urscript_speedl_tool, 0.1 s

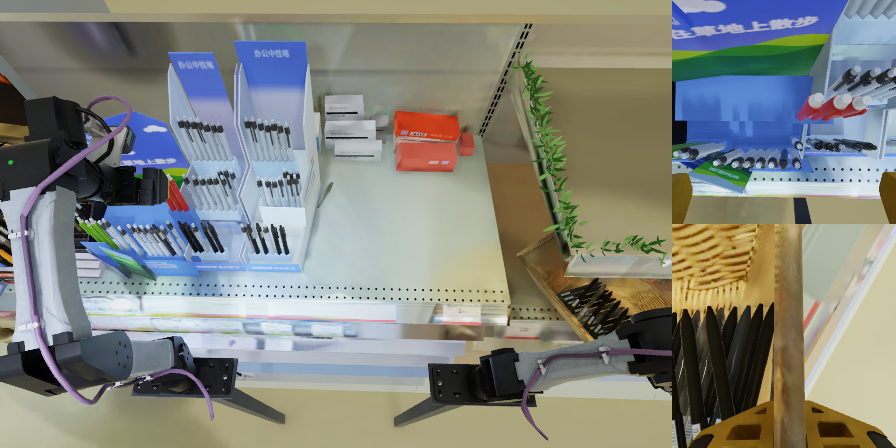R 683 967 197, 38 80 46, 48 26 -84, 8. L -377 610 406, 1 89 46, 100 0 -1, 93. Camera 1033, -2 88 48, 100 2 0

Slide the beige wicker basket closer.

speedl(in_tool([0.004, -0.003, 0.001, 0.00, 0.00, 0.00]), a=5) # right
rq_move(255) # right
speedl(in_tool([0.000, 0.000, 0.000, 0.00, 0.00, 0.00]), a=5) # left
rq_move(0) # left
